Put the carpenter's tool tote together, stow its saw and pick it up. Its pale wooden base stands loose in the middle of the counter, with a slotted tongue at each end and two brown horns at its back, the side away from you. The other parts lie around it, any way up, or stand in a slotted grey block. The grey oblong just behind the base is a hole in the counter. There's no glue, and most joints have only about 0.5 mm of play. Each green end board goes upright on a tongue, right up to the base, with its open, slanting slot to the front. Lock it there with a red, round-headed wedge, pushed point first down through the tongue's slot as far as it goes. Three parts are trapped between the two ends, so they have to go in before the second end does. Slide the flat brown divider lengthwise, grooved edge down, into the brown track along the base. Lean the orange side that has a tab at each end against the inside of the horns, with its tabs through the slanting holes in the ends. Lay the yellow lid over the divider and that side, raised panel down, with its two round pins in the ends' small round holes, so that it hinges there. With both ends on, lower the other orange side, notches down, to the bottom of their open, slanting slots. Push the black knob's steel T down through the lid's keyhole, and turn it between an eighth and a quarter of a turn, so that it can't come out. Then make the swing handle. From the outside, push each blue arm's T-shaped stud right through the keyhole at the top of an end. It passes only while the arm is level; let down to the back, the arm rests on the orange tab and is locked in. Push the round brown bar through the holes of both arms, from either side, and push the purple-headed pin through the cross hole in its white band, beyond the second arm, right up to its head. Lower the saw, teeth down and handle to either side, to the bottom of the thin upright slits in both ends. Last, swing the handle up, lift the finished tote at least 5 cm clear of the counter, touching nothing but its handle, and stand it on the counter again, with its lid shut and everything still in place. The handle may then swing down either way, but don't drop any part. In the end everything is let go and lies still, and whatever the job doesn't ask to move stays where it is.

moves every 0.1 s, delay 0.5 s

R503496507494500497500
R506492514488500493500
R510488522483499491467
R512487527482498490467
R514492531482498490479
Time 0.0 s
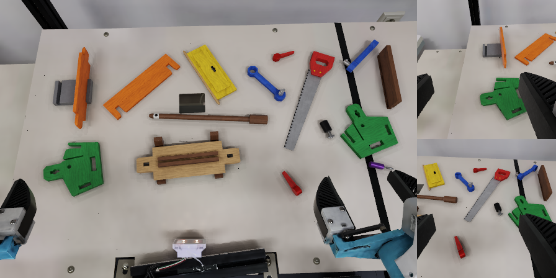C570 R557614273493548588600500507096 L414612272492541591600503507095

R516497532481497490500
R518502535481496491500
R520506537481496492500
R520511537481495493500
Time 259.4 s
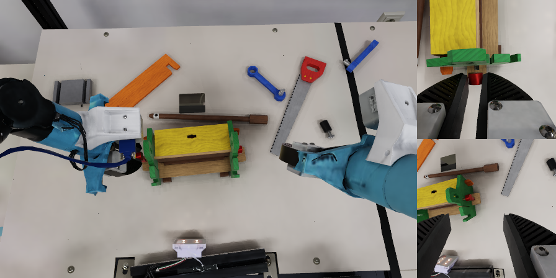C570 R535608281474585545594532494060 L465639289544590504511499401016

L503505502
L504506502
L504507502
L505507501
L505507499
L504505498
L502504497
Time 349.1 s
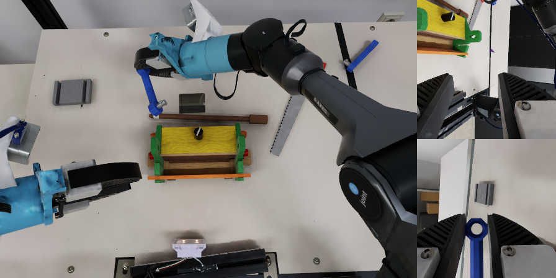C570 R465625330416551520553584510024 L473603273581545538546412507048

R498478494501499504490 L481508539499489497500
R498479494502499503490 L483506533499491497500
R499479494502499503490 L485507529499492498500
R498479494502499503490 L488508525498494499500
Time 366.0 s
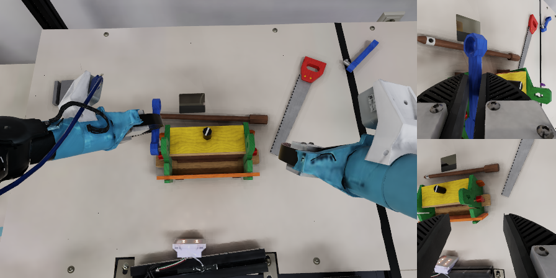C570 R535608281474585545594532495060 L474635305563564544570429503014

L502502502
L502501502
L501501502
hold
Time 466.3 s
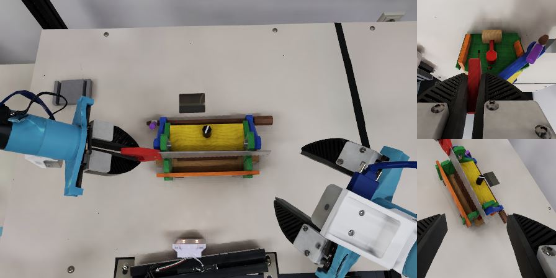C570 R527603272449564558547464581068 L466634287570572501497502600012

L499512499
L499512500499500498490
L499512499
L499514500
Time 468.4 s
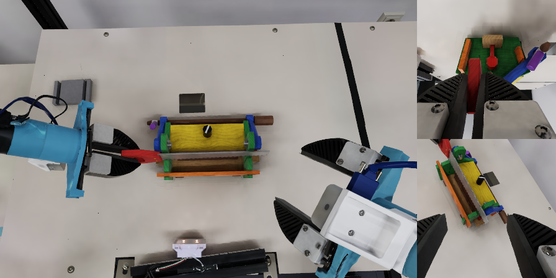C570 R527603272449564558547464581068 L465637287572569502496502600012

hold
hold
hold
hold
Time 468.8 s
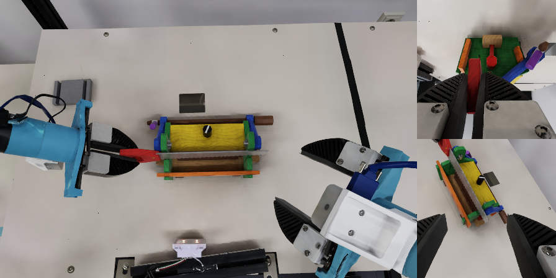C570 R527603272449564558547464581068 L465636287571570502496502600012

hold
hold
L501500499
hold
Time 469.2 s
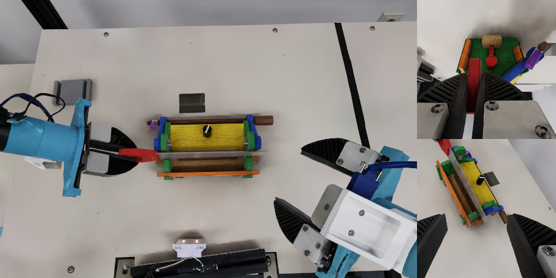C570 R527603272449564558547464581068 L464636287570571501496502600012

L501499499
L501499499
L501499498
L501500498
L501502499
L501504499
L501505499499500499490
L501506499
L501507498
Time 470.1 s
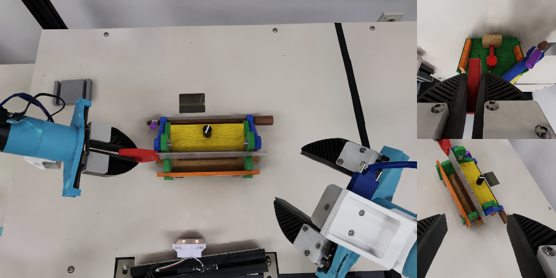C570 R527603272449564558547464581068 L464636287570571501497501600012

L501508499
L501508499
L501508500
L501510499
L500512499
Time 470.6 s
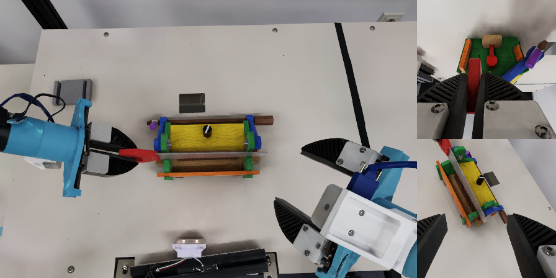C570 R527603272449564558547464581068 L464636287570571502497501600012

L501511499
L501512500498500498490
L500512500
L500511499
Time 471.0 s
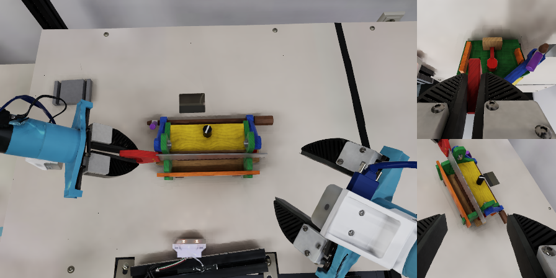C570 R527603272449564558547464581068 L464637287570571502497501600012

L500511499
L500512499499500498490
L500511499
L500512499
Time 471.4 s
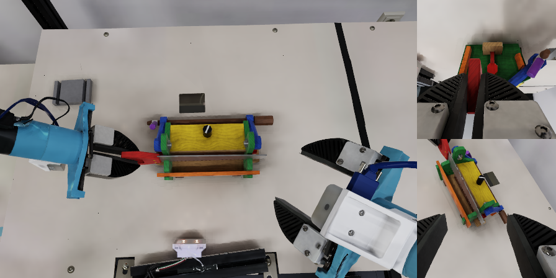C570 R527603272449564558547464581068 L464640287570571501497501600012

L499513499
L499512499
L499513499499499502490
L500513498499499503490
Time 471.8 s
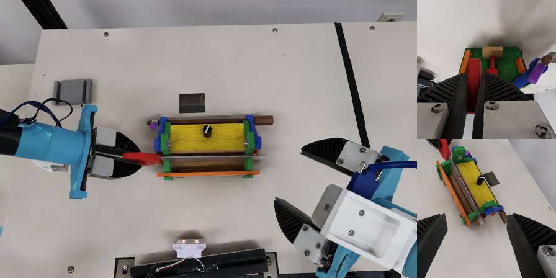C570 R527603272449564558547464581068 L465642287571570501497502600012

L500512499
L499509499
L499507499
L499506499
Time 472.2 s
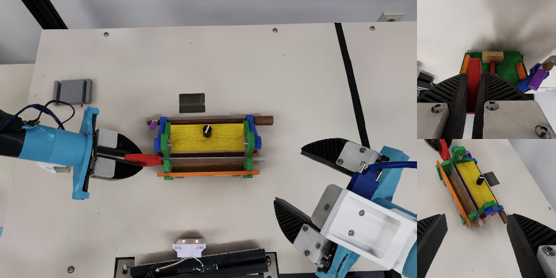C570 R527603272449564558547464581068 L465644287572570501497502600012

L499506499
L499506499
L499505499
L500503499
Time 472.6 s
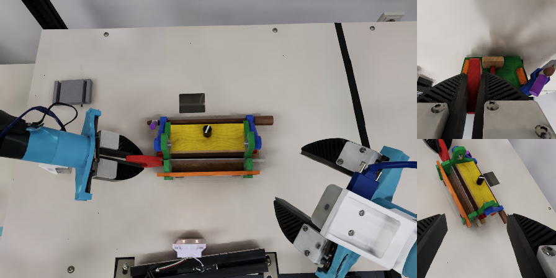C570 R527603272449564558547464581068 L465646287570571501497501600012

L500503499
L500503499
L499503499
L499502500
L499502500
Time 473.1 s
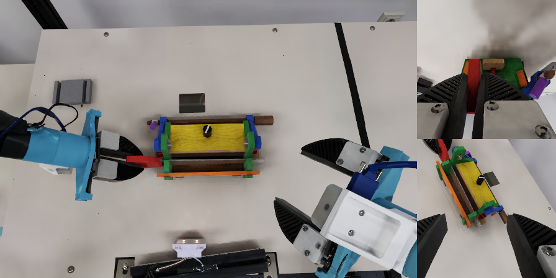C570 R527603272449564558547464581068 L465646287570571501497502600012

L499502499
R498500502495504505500 L499502499500500501518
R496500504490508509500 L499502500500500501518
R494502507485511513500 L500502500500500501514
R493504508483512515500 L501497500
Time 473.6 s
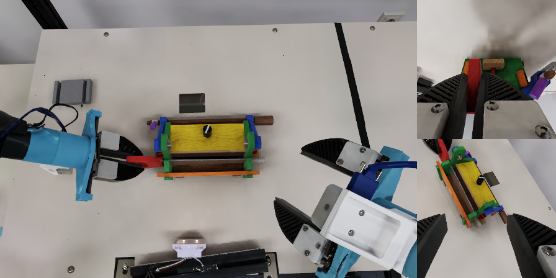C570 R527603272449564558547464581068 L465647287570571501497502600012

R493505509482512515500 L493488499
R493506509482512515500 L485480499
R494506510483512515477 L482477499
R495506510483513515477 L483477500
R495507510483513515487 L476480497507505503500
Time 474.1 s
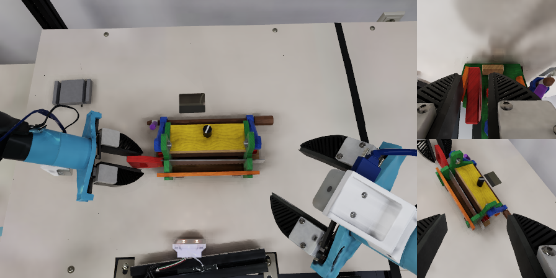C570 R526603273448565556556476579068 L464648287569572501495502600028

R495508510482513514500 L468482494513508508500
R496508511483513514500 L468486491516513511500
R497508511483513514500 L473491489517516512500
R498508512483513514500 L480494488516519511500
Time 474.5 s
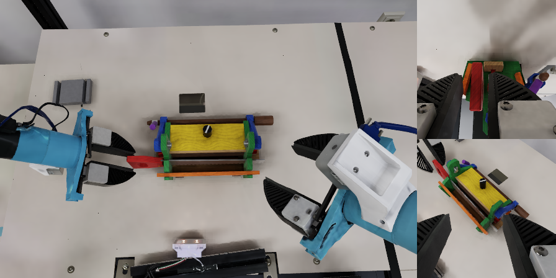C570 R525605277445566551568500573053 L460645286569572501496503600028

R498509512483513514500 L485495487515520511500
R498509512483513514500 L489496487513521511500
R498509512483513514500 L490496487512522511500
R499510512483514514500 L493496487512523510500
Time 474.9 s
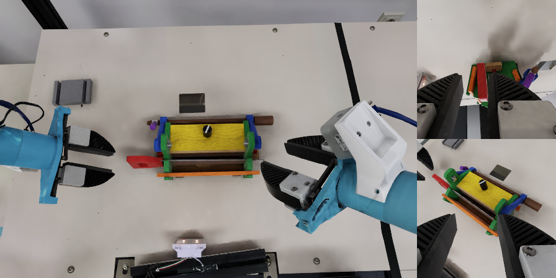C570 R524607280442567547576524560046 L451641285563577504503492600028

R500511512483514514500 L493495489512523510500
R501512513483514514500 L494495491512523510512
R502513513483515514500 L494495492511524510512
R502514512483515514500 L495494494511524509507
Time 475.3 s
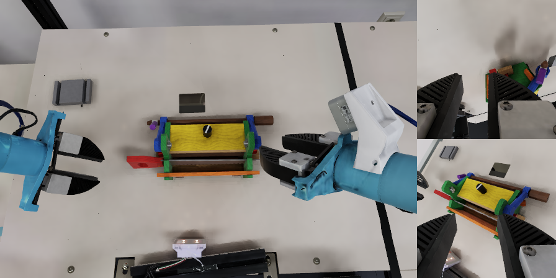C570 R523610285439566544579545542046 L446641282554584504524479595028

R503515512483515513500 L495493495512524509500
R504516513483515513500 L495492496512524509500
R505517513483516513500 L496492497511524509500
R506517513483516513500 L496492498511524509500
